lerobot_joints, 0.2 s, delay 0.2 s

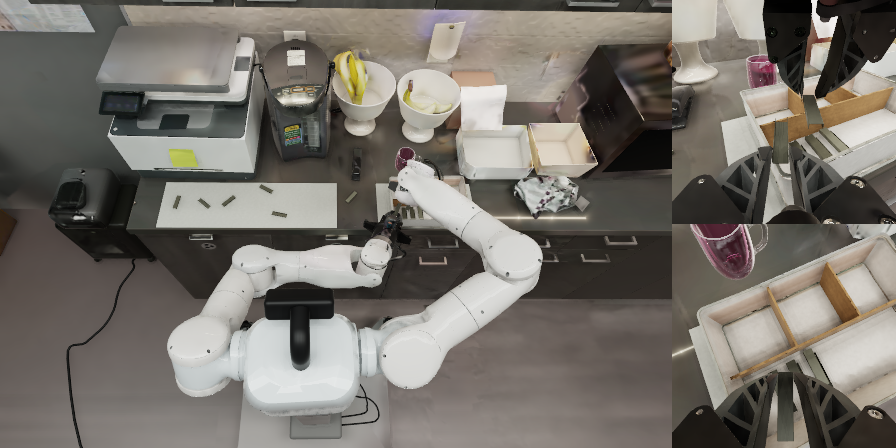R joints 29 -34 -38 -98 158 19 -62, 516 -322 94, 40 -19 -90, -42 -91 0, 11. L joints 31 -98 1 -81 -79 9 66, 464 -265 72, 84 -39 -38, -43 -90 -1, 14. Camera -158 -44 1167, 48 -3 -88, -3 -100 2
{"right_j1.pos": 28.7, "right_j2.pos": -33.6, "right_j3.pos": -37.6, "right_j4.pos": -98.5, "right_j5.pos": 158.4, "right_j6.pos": 18.5, "right_j7.pos": -62.1, "right_grip.pos": 13, "left_j1.pos": 30.5, "left_j2.pos": -98.1, "left_j3.pos": 1.1, "left_j4.pos": -81.0, "left_j5.pos": -78.6, "left_j6.pos": 8.7, "left_j7.pos": 66.1, "left_grip.pos": 15}

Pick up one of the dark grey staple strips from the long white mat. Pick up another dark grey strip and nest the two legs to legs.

{"right_j1.pos": 28.7, "right_j2.pos": -33.6, "right_j3.pos": -37.6, "right_j4.pos": -98.5, "right_j5.pos": 158.4, "right_j6.pos": 18.4, "right_j7.pos": -62.1, "right_grip.pos": 8, "left_j1.pos": 30.5, "left_j2.pos": -100.1, "left_j3.pos": 0.8, "left_j4.pos": -78.7, "left_j5.pos": -78.5, "left_j6.pos": 8.1, "left_j7.pos": 65.6, "left_grip.pos": 9}
